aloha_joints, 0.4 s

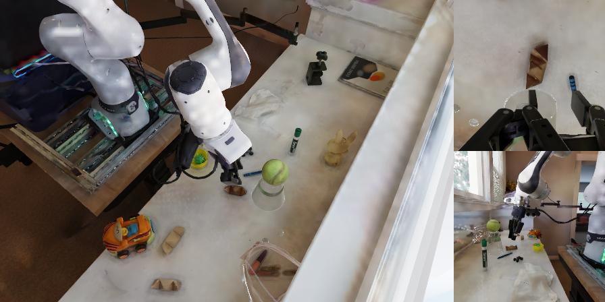R joints -56 -4 55 -153 39 162 -65, 464 -15 76, 25 15 -96, -48 88 1, 44. Camera 665 -355 745, -33 47 -82, 82 57 0
[-0.970, -0.073, 0.962, -2.673, 0.685, 2.824, -1.126, 0.49]

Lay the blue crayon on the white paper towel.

[-0.913, -0.118, 0.955, -2.653, 0.698, 2.714, -1.342, 0.25]
